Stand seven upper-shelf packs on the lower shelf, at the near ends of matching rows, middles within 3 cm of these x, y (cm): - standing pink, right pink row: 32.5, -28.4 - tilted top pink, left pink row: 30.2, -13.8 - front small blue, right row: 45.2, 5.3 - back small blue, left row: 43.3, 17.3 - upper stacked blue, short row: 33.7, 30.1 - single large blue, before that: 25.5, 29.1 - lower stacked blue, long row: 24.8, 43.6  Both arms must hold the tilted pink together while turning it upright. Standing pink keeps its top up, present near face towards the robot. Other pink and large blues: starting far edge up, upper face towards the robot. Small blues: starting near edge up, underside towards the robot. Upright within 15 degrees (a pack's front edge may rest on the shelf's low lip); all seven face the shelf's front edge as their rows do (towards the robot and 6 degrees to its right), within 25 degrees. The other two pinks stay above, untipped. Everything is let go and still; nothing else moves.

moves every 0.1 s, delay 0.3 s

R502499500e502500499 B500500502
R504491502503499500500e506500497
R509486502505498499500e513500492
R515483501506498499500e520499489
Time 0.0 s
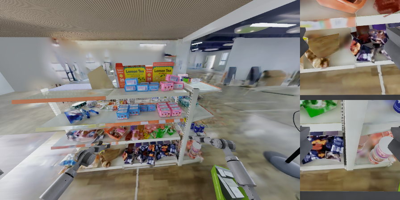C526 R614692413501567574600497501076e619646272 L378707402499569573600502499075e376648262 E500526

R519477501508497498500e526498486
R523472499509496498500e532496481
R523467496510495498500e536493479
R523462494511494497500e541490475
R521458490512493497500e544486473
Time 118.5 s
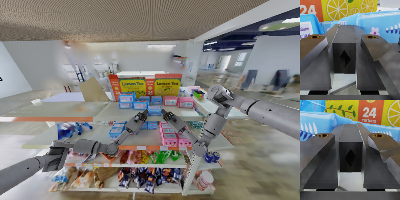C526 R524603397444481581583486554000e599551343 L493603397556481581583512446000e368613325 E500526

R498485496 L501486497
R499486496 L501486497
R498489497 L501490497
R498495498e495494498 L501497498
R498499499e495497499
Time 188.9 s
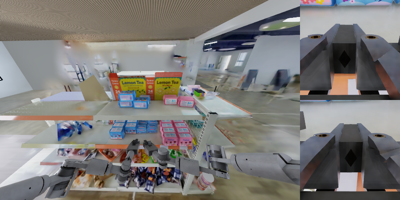C526 R483689399461543581592519534000e585626306 L463687401503548588600499497000e387627313 E500526

R500501497 L499501497
R501501496 L500501497
R501500497 L500501497
hold
hold
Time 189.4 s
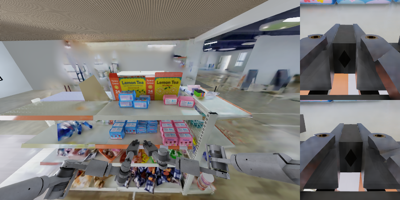C526 R482688397461543581592520534000e586626306 L462687399503548588600499497000e387627312 E500526

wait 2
R502496497498497501500 L498495498498501499500
R505492495497494503500 L496491496495503498500
R507490496497493504500 L495490496493503498500
R508490496497493504500 L494490496493503498500
R508490496497494504500 L494489496494503497500
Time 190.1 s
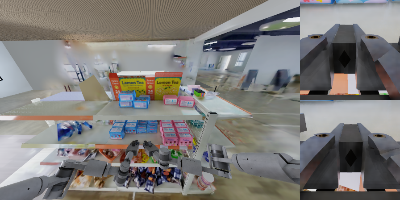C526 R484687396457544579590523537000e592626308 L462685397505550586600498495000e383626313 E500526

R508490495497494504500 L494489496494503497500
R508490495497493504500 L494489496493503498500
R507490496497493504500 L494490496493503498500
R507490497497494503500 L496489496494503497500
R508490496497495503500 L496489496494502497500
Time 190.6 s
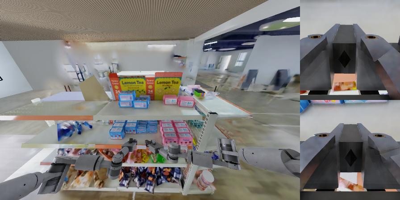C526 R487681393444544570583532546000e608622316 L458680394512561578599494489000e373622316 E500526

R508489496497495504500 L496489496494502497500
R507489496497495504500 L496489495494503498500
R507490496497495503500 L496490496494503498500
R507490496497496503500 L498489496495502497500
R508489497497497502500 L500489496496502498500
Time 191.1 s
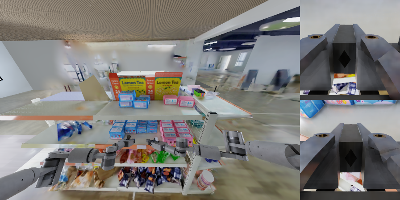C526 R491675390434543561575540553000e620614322 L456674392519569569598488485000e365617320 E500526

R508489497497498502500 L500489496496502498500
R507488497497498502500 L500489496496501497500
R507489496497497502500 L500489496496502497500
R507488497497497502500 L500488496496502498500
R507489497497498502500 L499489496496502498500
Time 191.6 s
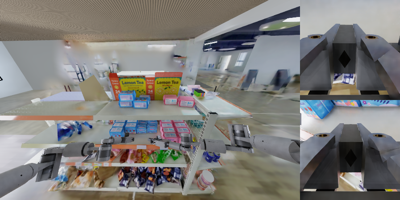C526 R494669388428544554570546555000e628606327 L456668389525574562597481483000e360612323 E500526

R507489497497499502500 L501489496497502498500
R507489497497499501500 L502489497498501498500e499499501
R507489498 L503489497498501498500e500501500
R507488498498499500500 L503489496497501498500
R508489497497499500500 L503489496497501498500
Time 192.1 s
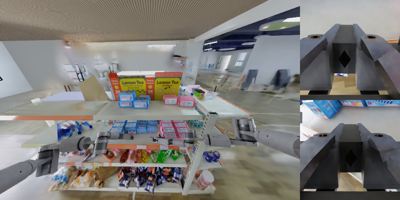C526 R498663386425544549566552555000e634598330 L457662388530577557595477481000e357608325 E500526

R508489498497500501500 L504489496498502498500
R507489497497500501500 L503489496498502498500
R507489497497500500500 L502489496497501498500
R506488498497500500500 L503489497
R506487497 L503488497498501498500e503502501
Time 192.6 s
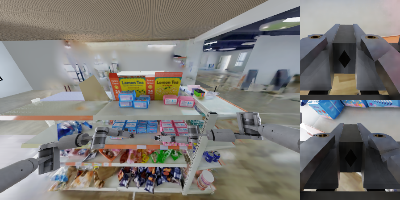C526 R502657384424545546565555553000e639589333 L459656385535578552594472480000e357607326 E500526

R506487497498500500500 L503488497498501498500e503502500
R505489497497500500500 L504489496498501498500
R505488497497500500500 L504488496498501498500
R506487497 L503488497498501499500
R505488497498500500500e506490500 L504489497498501499500
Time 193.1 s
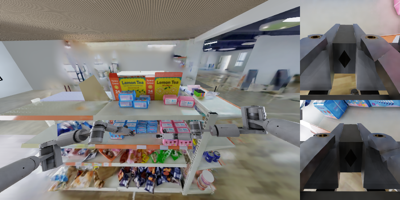C526 R504650382423547543564558550000e642581335 L460650383538579548592468479000e357605328 E500526

R505488497497501499500 L504488498498501498500
R504488496497501499500 L503488498
R503488496498500500500 L503487498498501499500e507501503
R503488496498500500500 L504487498e507501503
R504487496498501499500 L504488497497500498500
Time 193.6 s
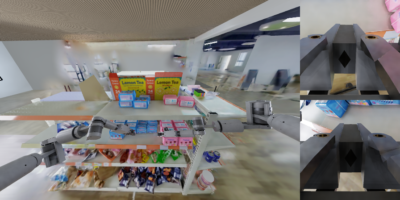C526 R507643380424550542565560547000e645573336 L462643382541580545591465479000e358602330 E500526

R504487497 L503488497497500498500
R503487496498500500500 L503487498
R503488496497500500500 L504488498499501499500
R503487496 L504488498498501499500
R502487496498501499500 L503487498498501499500
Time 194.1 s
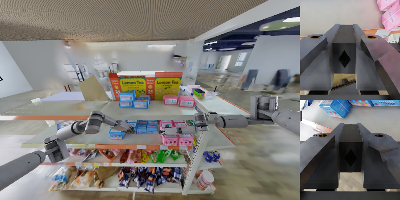C526 R509637378425552540566561544000e646566337 L463636380543581541590462479000e360600332 E500526

R502487496 L503487499498501499500e507500504
R502487496499500499500 L503488499498500499500e509500503
R502488495498501499500 L504488498498500499500
R501487496 L503487498498501499500
R501487496498500499500 L503487499498501499500
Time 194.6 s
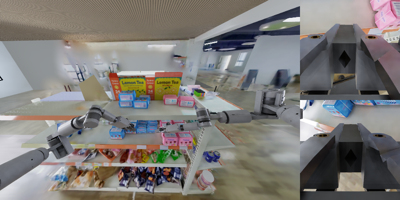C526 R510630375426554539567562541000e647558338 L465629379545581537589460479000e363598335 E500526

R502487497 L503488500
R502486499499500500500 L503487500499500499500
R502487499498501500500 L503486500
R502486498 L503487500499500499500
R502486498499500499500 L503487500498500499500e508497504
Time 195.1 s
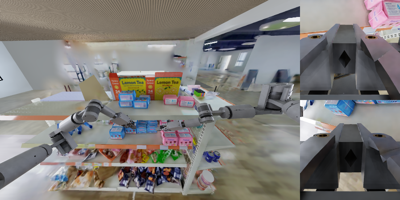C526 R511623374426556538568563539000e648551337 L467622379547581535588458480000e366594338 E500526

R502486499498500499500 L503486500498500499500e508497504
R501486499 L504487500
R501487499498501499500 L503487500499501499500
R502487500 L503487501
R502487502499500500500 L503487503
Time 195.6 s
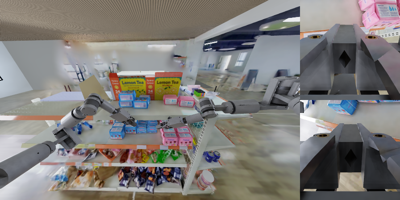C526 R511615372427558536568563536000e648544337 L469615379548582533588456481000e369591341 E500526

R502487503498500500500 L502487503500500499500
R502487503 L502487502
R502486503498500500500 L503487502
R503487503e502486496 L503486503500501499500
R503487503498500501500e502487496 L503486503
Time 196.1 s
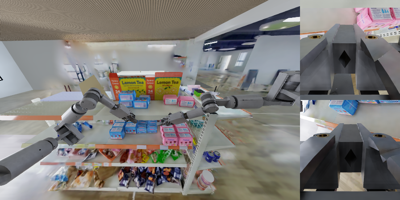C526 R512608372428560534569564534000e649538335 L470608380549581531587455481000e372586343 E500526

R502486503 L503487502
R502487504498501500500 L502488503
R502488506 L502488504501500499500
R502488506499500500500 L502488504
R502488506 L502488504
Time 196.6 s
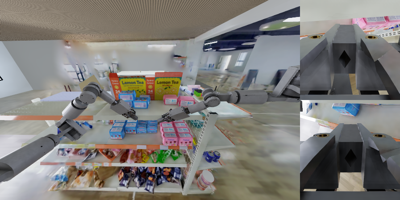C526 R514602374428561532569565532000e651533334 L471601382550581531587454480000e374581346 E500526

R502488506498500501500 L503488504
R502488506 L502488504501501499500
R502488506 L502487504
R503488506498500500500 L502488504
R503488506 L503488504501500500500
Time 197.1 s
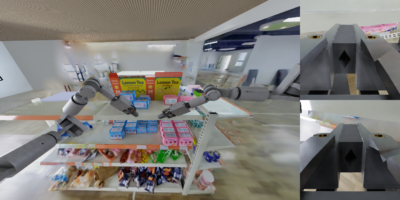C526 R515595377427562531569566531000e652532333 L473594384551580532586453479000e376577347 E500526

R502488506 L503488504
R502488506499500501500 L502488504501500499500
R502488506498500501500 L502488504
R502489506 L502489504501500499500
R502488506498500500500 L502488504
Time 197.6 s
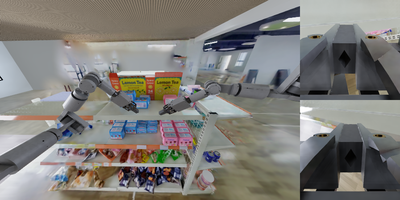C526 R516588381427562529568567530000e652531332 L474588386552579533585453479000e377573349 E500526

R502488506 L502488504
R502489507 L502488504501501500500
R502489506499500501500 L502488504
R502488506 L502488504501500499500
R502488506498499500500 L502488504
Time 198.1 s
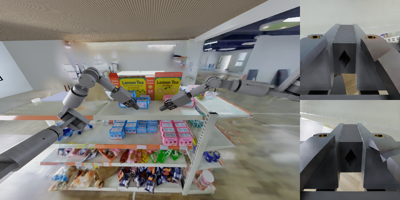C526 R518582384427562528568567528000e652531332 L475581388553578534585452477000e379568350 E500526

R502488506 L502488504501500500500
R502488506499500501500 L503488504
R502488506499500501500 L503488504501500499500
R502489506 L502489504
R502489506498500500500 L502489504
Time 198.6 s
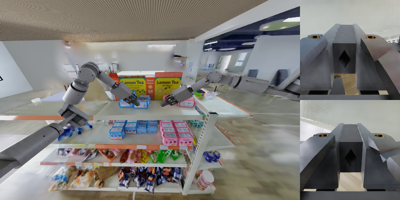C526 R520575388426562526568569526000e651530332 L476574391554577535584452477000e381564351 E500526

R502488506 L502488504
R502488506 L503488505501501499500
R502488507499500500500 L503488505
R502489507 L502489504
R502489506498500499500 L502489504
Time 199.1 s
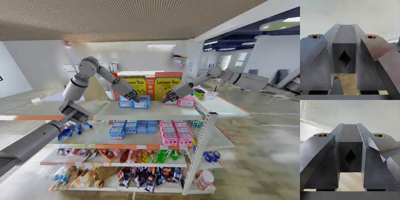C526 R522569392426563525567570524000e650529333 L477568393554576536584451476000e383559351 E500526

R502489506 L502489505
R503489508499500499500 L503490506498500499500
R503490509499500497500 L503491507495500498500
R503491509499501497500 L503491508495501498500
R503491508499501497500 L503491508495501499500
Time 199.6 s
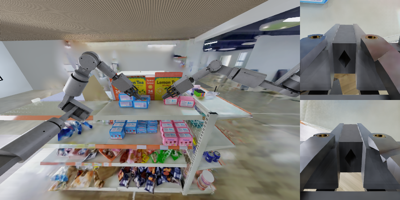C526 R523563396427564524569569522000e646526334 L478563396555576535583450476000e385554352 E500526

R503491509498501496500 L503492508495500499500
R502491509499500497500 L503491507495500498500
R501496506500500497500 L503495505495500498500
R501499504500501497500 L502499504495500499500
R501500503500501497500 L502501504495500499500
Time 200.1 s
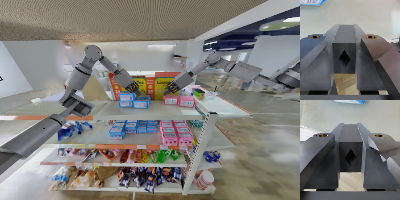C526 R525558401431569523573566520000e640522336 L479558400557578526582446481000e389548352 E500526

R502501504500501497500 L501500504496500499500
R501501503500500497500 L501500503497500499500
R501500503499500498500 L501500502497500499500
R501500502499500498500 L501501503497500500500
R500501502500500498500 L501501503497500500500
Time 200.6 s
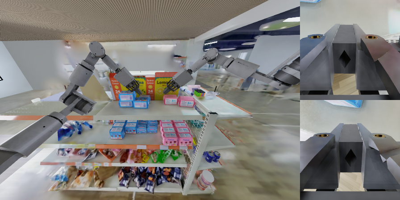C526 R526557403435573523576562519000e635520336 L480558402559578520581443486000e391544351 E500526

R500501502500501498500 L501500502497500499500
R501500503500501497500 L501500502496500499500
R501500503 L501501503496500499500
R501501502500500498500 L501500503497500499500
R501501502 L501501502497500499500
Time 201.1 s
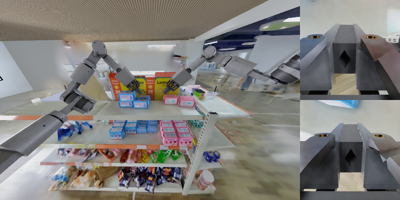C526 R526557404439575523579559517000e632518337 L481558404560579515580441489000e394542351 E500526

R501500503500500498500 L501501502497500499500
R501501502500501498500 L501500502497500500500
hold
hold
hold
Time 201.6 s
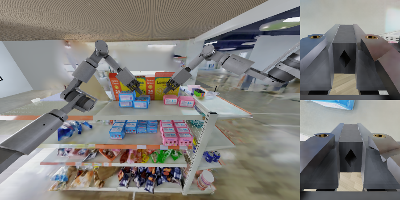C526 R527557406441577524581556517000e629517337 L481558405561579511579440493000e395540351 E500526

hold
B501505500
B504510500
B506514500
B508517500
B509518500
B509517500
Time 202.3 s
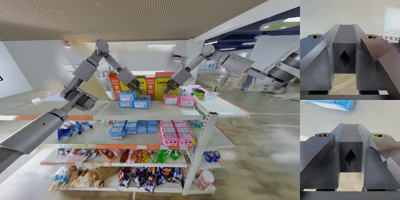C526 R526557406442578524581556516000e628516337 L481557406561579510579439493000e395538351 E500526

B509517500
B510517500
B510517500
B510518500
B510518501
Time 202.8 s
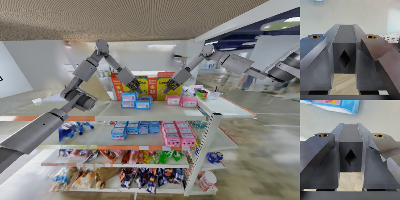C526 R528560407442578524581556516000e629519337 L482560406561579510579439492000e397541352 E500526

B510518500
B509518500
B509517500
B509517500
B510517500
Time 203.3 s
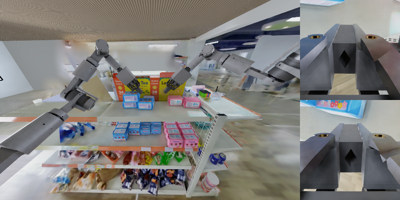C525 R528558407442578524581556516000e630517338 L483558406561579510579439493000e398539351 E500526

B510517500
B510518500
B510518500
B510518500
B510518500
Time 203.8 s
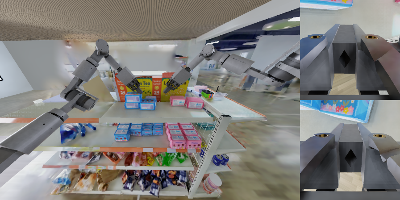C526 R527558405442578524581556516000e628517335 L481558404561579510579439493000e396539349 E500526

B510517501
B509517500
B509517500
B509517500
B510518500
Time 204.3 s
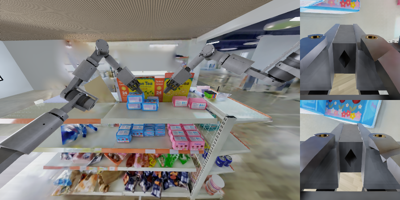C526 R529557406442578524581556516000e630516337 L483557406561579510579439493000e398538351 E500526

B510518500
B510518501
B510518500
B510517500
B510517500
